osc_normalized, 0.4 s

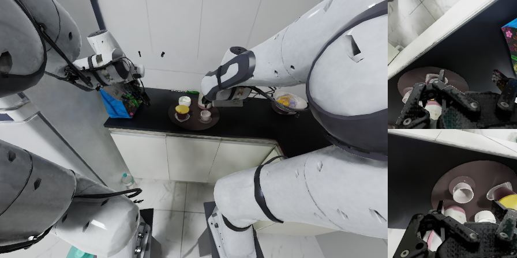R 492 -213 168, 35 2 -94, -3 100 1, 88. L 532 171 171, 22 -22 -95, 71 71 0, 88. Camera -114 8 611, 69 -14 -71, -13 -99 7

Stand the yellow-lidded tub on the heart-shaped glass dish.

[-0.041, -0.143, 0.049, -0.013, -0.070, 0.027, -1.00, 0.000, 0.000, 0.000, 0.000, 0.000, 0.000, -1.00]
